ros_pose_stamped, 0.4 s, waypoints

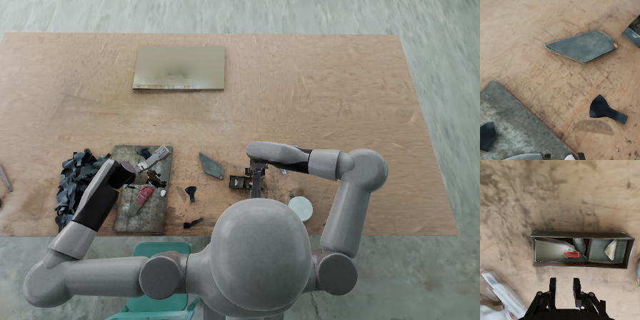R 376 -52 102, 0 0 -100, 7 100 0, 23. L 355 362 126, 21 -26 -94, -76 -65 1, 37. Camera 55 36 1179, 34 -2 -94, -2 -100 2
right_pose: {position: {x: 0.3758, y: -0.0516, z: 0.1021}, orientation: {x: -0.034, y: -0.999, z: 0.002, w: 0.002}}
right_gripper: {position: 0.0226}
left_pose: {position: {x: 0.3549, y: 0.3616, z: 0.1264}, orientation: {x: 0.897, y: -0.409, z: 0.152, w: 0.074}}
left_gripper: {position: 0.0368}

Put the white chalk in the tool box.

right_pose: {position: {x: 0.3841, y: -0.1617, z: 0.1321}, orientation: {x: -0.036, y: -0.999, z: 0.002, w: -0.002}}
right_gripper: {position: 0.0222}
left_pose: {position: {x: 0.3252, y: 0.3771, z: 0.0864}, orientation: {x: 0.981, y: -0.192, z: 0.021, w: 0.006}}
left_gripper: {position: 0.0358}
